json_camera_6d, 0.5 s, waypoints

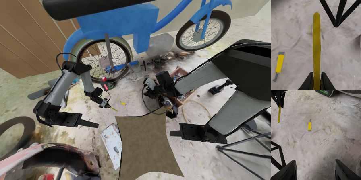R 81 12 598, -60 13 79, 45 -76 47, 47. L -257 172 805, 68 58 45, -45 81 -37, 10. Camera 937, -5 -49 -87
{"right": {"position": [0.081, 0.012, 0.598], "rotation": [-0.656, -0.641, -0.400, 0.455, -0.758, 0.468], "gripper": 0.047}, "left": {"position": [-0.257, 0.172, 0.805], "rotation": [0.579, -0.049, -0.814, -0.452, 0.811, -0.371], "gripper": 0.010}}

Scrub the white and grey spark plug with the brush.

{"right": {"position": [0.030, 0.036, 0.636], "rotation": [-0.687, -0.524, -0.503, 0.264, -0.825, 0.499], "gripper": 0.042}, "left": {"position": [-0.222, 0.143, 0.793], "rotation": [0.640, -0.230, -0.733, -0.248, 0.841, -0.480], "gripper": 0.000}}
